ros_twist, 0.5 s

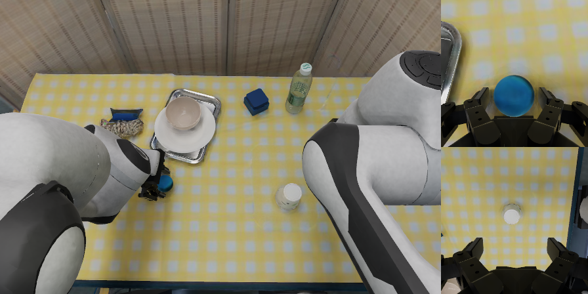R 327 -255 313, 0 2 -100, -100 4 1, 85. L 386 148 29, -5 -37 -93, -99 13 0, 67. Camera 126 -22 898, 40 -1 -92, -3 -100 0

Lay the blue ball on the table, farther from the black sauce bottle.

right_twist: {linear: {x: 0.000, y: 0.000, z: 0.000}, angular: {x: 0.00, y: 0.00, z: 0.00}}
right_gripper: {position: 0.085}
left_twist: {linear: {x: 0.000, y: 0.000, z: 0.000}, angular: {x: 0.00, y: 0.00, z: 0.00}}
left_gripper: {position: 0.000}
